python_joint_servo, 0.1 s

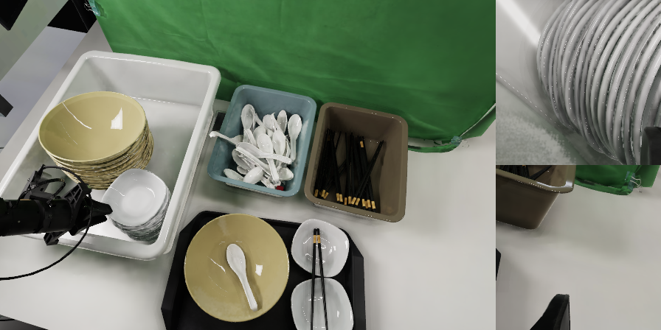R joints -4 2 0 -3 16 -9, 185 -314 171, 97 -7 -25, 1 -95 31, 100. L joints 38 77 -51 -41 65 -3, 283 343 165, 46 -38 -80, 65 -48 60, 18. Camera 143 -7 774, 46 13 -88, 25 -97 -1
right.servo_j([-0.066, 0.031, -0.005, -0.055, 0.273, -0.160])
right.gripper.move(0.100)
left.servo_j([0.661, 1.350, -0.895, -0.717, 1.138, -0.059])
left.gripper.move(0.018)

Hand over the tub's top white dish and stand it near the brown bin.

left.servo_j([0.639, 1.357, -0.865, -0.727, 1.083, -0.050])
left.gripper.move(0.017)
